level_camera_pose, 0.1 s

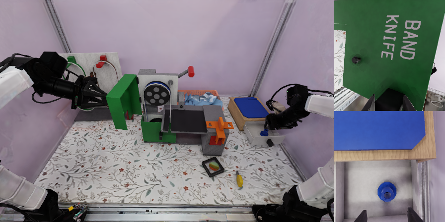R 489 544 532, 1 90 45, 100 -4 6, 47. L -223 322 451, 90 43 12, 42 -91 6, 35. Camera 647, -1 64 77, 100 1 0
R622636383501590545600496506047 L444580363590543512542409506035

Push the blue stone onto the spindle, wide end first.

R622637383501590544600496506047 L444580363590542512542409506030
